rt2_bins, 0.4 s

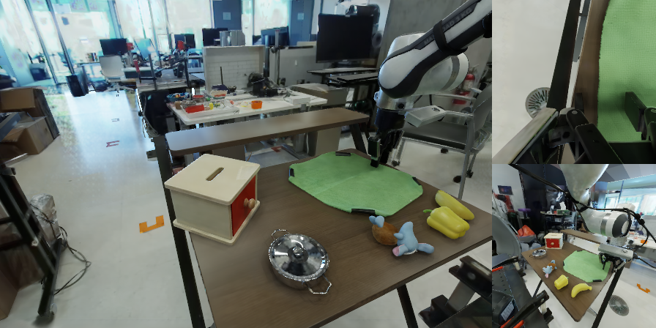R 733 -159 13, -1 0 -100, -21 98 0, 46. Camera 260 455 357, 83 -31 -46, -36 -93 -3

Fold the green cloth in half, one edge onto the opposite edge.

0 128 128 128 128 128 128 255
